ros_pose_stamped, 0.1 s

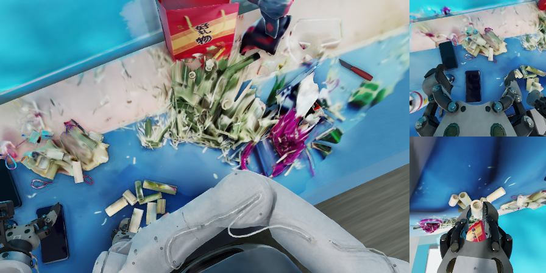R 308 160 73, 36 -9 -93, 59 79 16, 26. L 447 352 179, 76 -21 -62, -24 -97 3, 121. Camera 226 -12 1148, 22 -10 -97, -40 -91 0
right_pose: {position: {x: 0.3077, y: 0.1602, z: 0.0727}, orientation: {x: 0.323, y: 0.928, z: 0.019, w: 0.187}}
right_gripper: {position: 0.0256}
left_pose: {position: {x: 0.4469, y: 0.3524, z: 0.1792}, orientation: {x: 0.893, y: -0.102, z: 0.434, w: 0.066}}
left_gripper: {position: 0.1206}

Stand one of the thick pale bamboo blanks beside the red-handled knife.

right_pose: {position: {x: 0.3098, y: 0.1569, z: 0.0743}, orientation: {x: 0.326, y: 0.927, z: 0.019, w: 0.188}}
right_gripper: {position: 0.0000}
